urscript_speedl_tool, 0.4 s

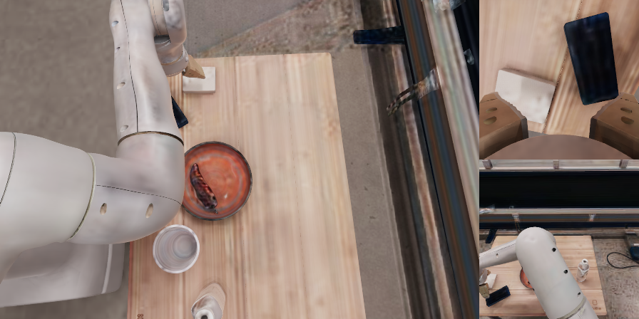R -165 737 383, -1 100 0, -95 -1 -32, 134. Camera 810, 0 97 23, 100 0 0

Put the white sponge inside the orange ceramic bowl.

speedl(in_tool([-0.058, -0.129, 0.004, 0.02, 0.00, 0.71]), a=5)
rq_move(1)
